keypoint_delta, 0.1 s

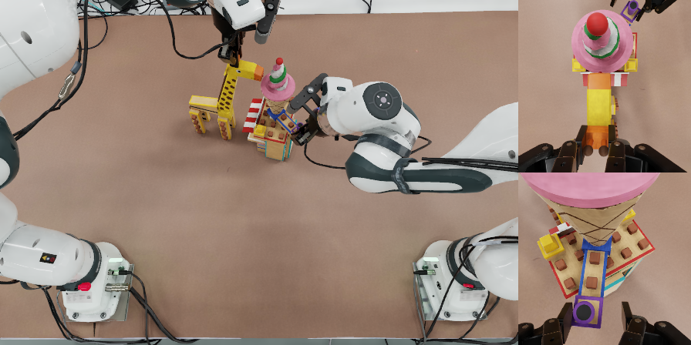R 111 816 435, -29 90 32, 69 -3 72, 57. L -65 639 534, -1 100 0, -27 0 -96, 26. Camera 1038, -1 94 35, 100 1 0

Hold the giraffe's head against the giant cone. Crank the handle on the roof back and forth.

R514504510501500483478501491 L501500500508500524494500474
